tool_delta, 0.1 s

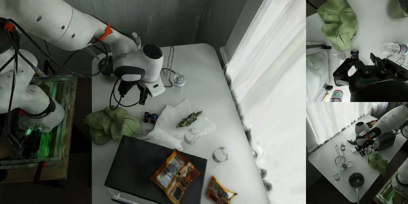R -42 864 462, -13 99 0, 20 3 98, 49. Camera 1005, 0 89 46, 100 -1 0

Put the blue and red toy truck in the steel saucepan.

R475482504498505497500
